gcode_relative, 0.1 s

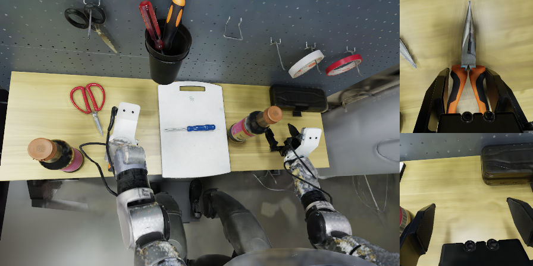R 316 -231 62, 89 10 -44, 9 -99 -5, 83. L 275 236 19, 29 0 -96, -19 -98 -6, 41. Camera 152 201 716, 21 -25 -95, -3 -97 25

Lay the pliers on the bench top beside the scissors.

T2 G91 G1 X0.8 Y-0.3 Z-0.9 A-0.1 B-0.1 C0.0 S0.0
